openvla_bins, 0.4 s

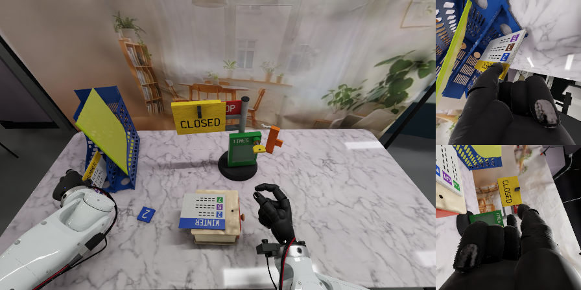R 108 125 515, -46 -88 -8, -28 23 -93, 23, tips 19 -122 196, 20 -155 194, -3 -121 122, 12 -123 89, 27 -118 103. L -479 120 688, -3 -29 96, -100 6 -1, 5, tips -2 133 209, -14 145 195, -22 118 121, -8 119 114, 8 117 107. Camera 704, 0 -68 -73

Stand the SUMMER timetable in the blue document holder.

128 128 128 128 128 128 73 128 128 128 128 128 128 128 128 128 128 128 128 128 128 128 125 125 136 129 127 119 0 128 128 128 128 128 128 128 128 128 128 128 128 128 128 128
